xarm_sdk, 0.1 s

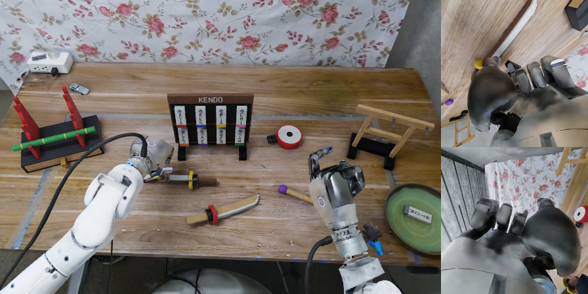R 436 -289 256, 92 -31 -22, -38 -66 -65, 35, tips 29 -136 246, 30 -181 245, 29 -143 144, 51 -138 138, 63 -148 117. L 521 119 74, 14 4 -99, 99 0 14, 25, tips -43 151 229, -41 186 228, -14 157 133, 6 160 130, 24 168 117. Camera 32 -28 877, 57 0 -82, -1 -100 0
right.set_servo_cartesian([435.9, -288.7, 255.8, -108.4, -46.6, -95.2])
right.set_gripper_position(311)
right.move_thumb(29.5, -136.3, 246.5)
right.move_index(29.5, -180.8, 245.3)
right.move_middle(28.6, -142.8, 144.4)
right.move_ring(50.8, -138.5, 137.7)
right.move_little(63.3, -148.2, 117.0)
left.set_servo_cartesian([520.9, 119.3, 73.7, 171.7, -2.4, 90.2])
left.set_gripper_position(227)
left.move_thumb(-43.2, 151.3, 228.6)
left.move_index(-40.9, 185.7, 228.0)
left.move_middle(-14.1, 157.5, 133.1)
left.move_ring(5.5, 159.9, 130.3)
left.move_little(23.5, 168.2, 116.8)

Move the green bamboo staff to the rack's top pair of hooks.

right.set_servo_cartesian([435.9, -288.7, 255.8, -108.4, -46.5, -95.2])
right.set_gripper_position(328)
right.move_thumb(29.7, -136.8, 246.3)
right.move_index(29.7, -180.3, 245.1)
right.move_little(63.3, -148.3, 117.0)
left.set_servo_cartesian([529.6, 153.4, 85.0, 170.8, -3.9, 92.2])
left.set_gripper_position(255)
left.move_thumb(-42.8, 152.0, 228.4)
left.move_index(-40.8, 185.2, 227.8)
